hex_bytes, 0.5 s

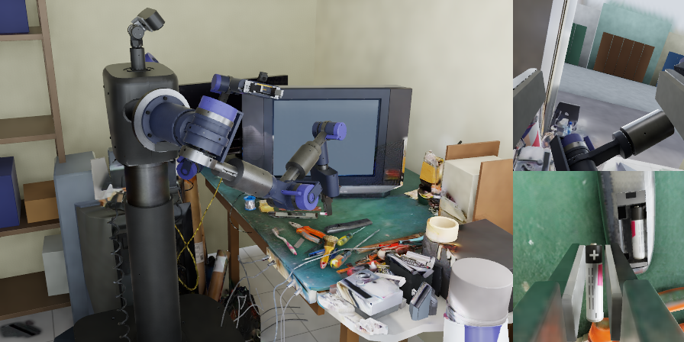R 259 811 1798, 15 99 0, 34 -5 -94, 11. L 44 351 1702, 37 -14 -92, -91 -26 -33, 64. Camera 876, 0 34 94, 100 0 0

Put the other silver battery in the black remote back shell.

8A49388938B4653696EF38008008008008008004AB
